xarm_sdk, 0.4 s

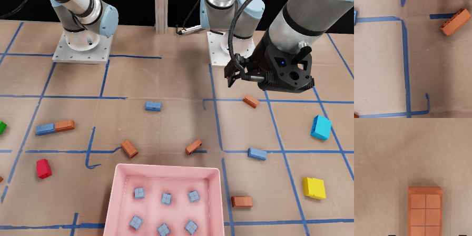R 650 -539 53, 0 0 -100, -86 51 0, 50. L 487 230 315, -15 -6 -99, -4 -100 6, 88. Camera 812 19 714, -49 6 -87, 2 100 6
right.set_servo_cartesian([650.5, -539.4, 52.9, -179.8, -0.2, -120.8])
right.set_gripper_position(483)
left.set_servo_cartesian([487.5, 229.6, 314.6, 176.4, 8.4, -2.9])
left.set_gripper_position(850)

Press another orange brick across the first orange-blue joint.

right.set_servo_cartesian([648.7, -542.2, 35.7, -179.8, -0.2, -120.9])
right.set_gripper_position(482)
left.set_servo_cartesian([487.5, 229.6, 314.7, 176.4, 8.4, -2.9])
